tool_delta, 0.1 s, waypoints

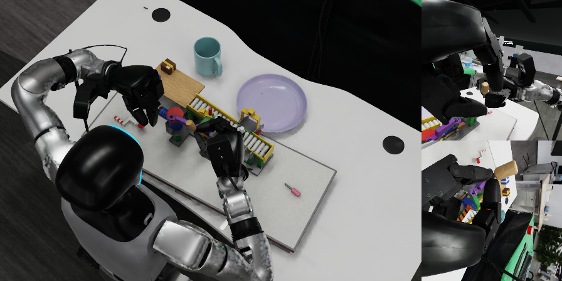R -28 1129 680, -88 9 47, 45 -18 87, 1, tips -8 81 127, -5 92 125, -48 45 62. L -130 1083 679, 46 75 -47, -64 65 41, 25, tips 5 -72 131, 7 -101 130, -40 -46 63. Camera 1383, 0 86 50, 100 0 0

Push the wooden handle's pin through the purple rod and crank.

R500503497499500499499i500501500 L497492496511504492503t500499500i500501500
